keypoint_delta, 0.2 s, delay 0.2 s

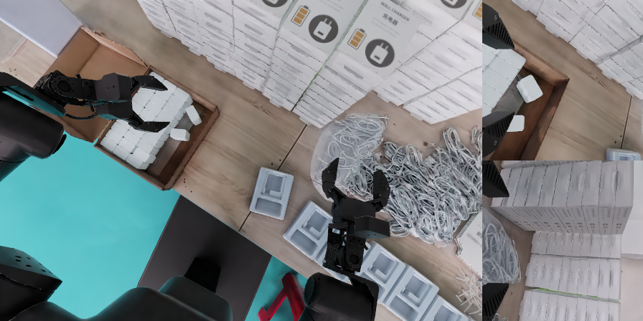R 316 565 59, 28 27 92, 96 -3 -28, 108. L -213 582 215, 52 82 22, 2 25 -97, 86. Camera 707, 0 99 10, 100 0 0

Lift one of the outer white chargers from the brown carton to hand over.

L535494520431518487501530444
